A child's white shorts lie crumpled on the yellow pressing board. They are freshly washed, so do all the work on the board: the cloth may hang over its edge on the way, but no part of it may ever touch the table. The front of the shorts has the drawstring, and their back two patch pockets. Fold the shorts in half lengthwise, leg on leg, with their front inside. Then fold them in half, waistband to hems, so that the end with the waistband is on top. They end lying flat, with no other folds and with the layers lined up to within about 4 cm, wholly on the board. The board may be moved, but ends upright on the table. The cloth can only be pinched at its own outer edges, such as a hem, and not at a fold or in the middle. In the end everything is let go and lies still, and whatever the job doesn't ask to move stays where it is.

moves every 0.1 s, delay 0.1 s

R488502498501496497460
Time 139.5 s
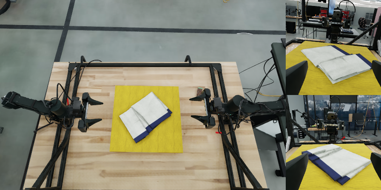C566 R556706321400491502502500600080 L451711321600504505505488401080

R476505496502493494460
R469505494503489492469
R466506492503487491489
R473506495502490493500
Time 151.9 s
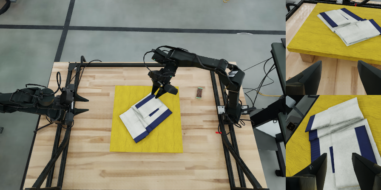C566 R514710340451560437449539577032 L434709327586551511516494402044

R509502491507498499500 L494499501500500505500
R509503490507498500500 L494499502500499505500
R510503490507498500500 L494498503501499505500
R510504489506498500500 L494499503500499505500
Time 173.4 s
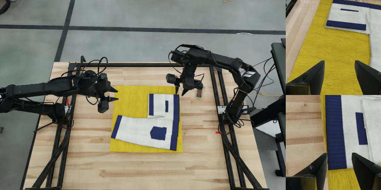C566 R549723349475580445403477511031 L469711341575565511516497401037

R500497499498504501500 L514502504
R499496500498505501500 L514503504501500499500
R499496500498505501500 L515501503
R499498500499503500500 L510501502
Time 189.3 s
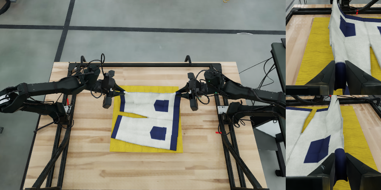C566 R541712342409541503503500600012 L476714346587549499500497400012

R500496498 L500498497
R500496497 L499498498
R500495497 L499497497
R500496497 L499497498
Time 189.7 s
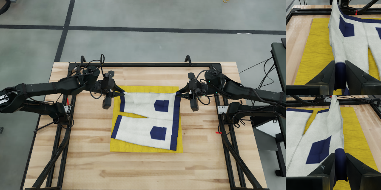C566 R541711341409541503503500600012 L476713345587548499500497400012

R500496497 L500497498
R500496497 L500498497
R501496497 L500497498
R500496497 L500498497
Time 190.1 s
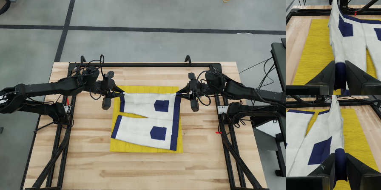C566 R541709340409541503503500600012 L476712343587548499500497400012

R500497498 L500498499
L500498499
hold
hold
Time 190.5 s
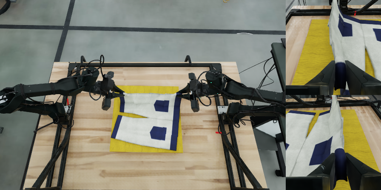C566 R541708340409541503503500600012 L476712343587549499500497400012

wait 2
R497489494 L495489493
R493477488 L490478488
R489464480 L485465480
R486456475 L481457475
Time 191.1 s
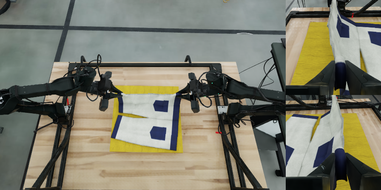C566 R539702336409541503503499600012 L473706339587548499500497400012

R485454473 L479453473
R485454474 L480453473
R488452478 L482451477
R490449481 L483449481
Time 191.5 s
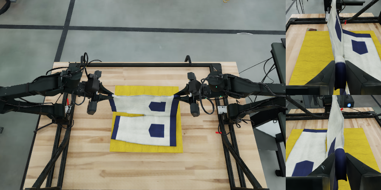C566 R532681325409542503503499600012 L465684328587549499500498400012

R495446492 L487446492
R500445498 L491443500
R504445510 L495445510
R504446516 L497446516
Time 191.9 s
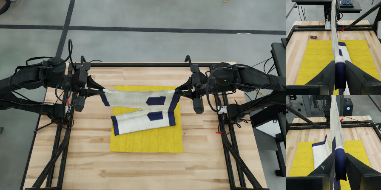C566 R531662323409542504504499600012 L461665327588548500501497400012

R502466517 L498467517
R501484513 L499485514
R499495513 L501494512
R500493513 L501493513
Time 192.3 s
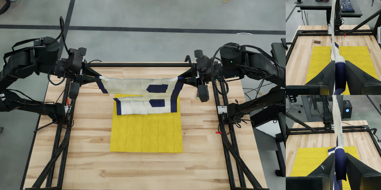C566 R532650330409542504504499600012 L461652334588548500501497400012

R500493513 L500493513
R500493513 L500492513
R500494512 L500493512
R500494511 L500493510
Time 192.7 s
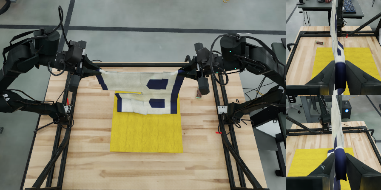C566 R532647335409542503504500600012 L461650338588548499501497400012

R500495511 L500495511
R500495509 L500495510
R500496509 L500496509
R499496508 L500497508
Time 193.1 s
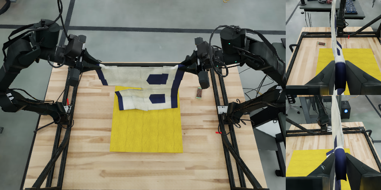C566 R532645339409542503504500600012 L461648342588548499501497400012

R500497507 L500496507
R500498507 L500497507
R500499506 L501498506
R499498506 L501498506
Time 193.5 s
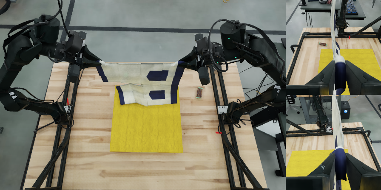C566 R532644342409542503504500600012 L461646345588548499501497400012

R499498505 L501498506
R500498504 L500498505
R501498504 L500498504
R500498504 L500498504
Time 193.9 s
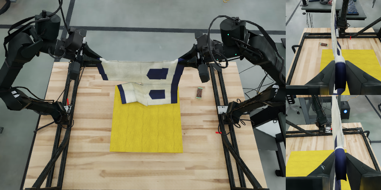C566 R532643344409542503504500600012 L461646347588548499501496400012

R499499504 L500498504
R499499505 L500499505
R500498505 L500498504
R500498504 L500498504
